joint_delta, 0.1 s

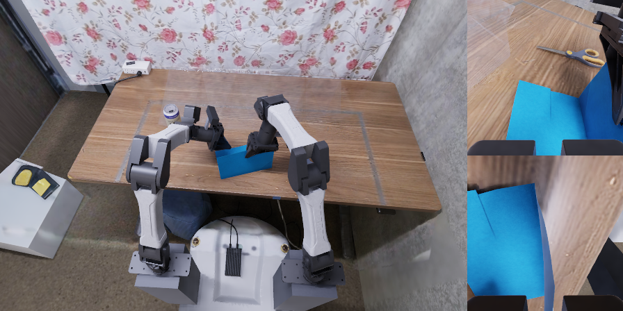R joints 20 129 121 -85 -13 100, 378 -23 112, -12 19 -97, -98 -18 9, 3. L joints -8 118 81 -16 58 34, 435 53 78, 19 -89 -41, -92 -30 23, 0. Camera -189 -11 918, 57 4 -82, 6 -100 -1

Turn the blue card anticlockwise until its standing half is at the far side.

R490448468506505489497 L444476447600455418500
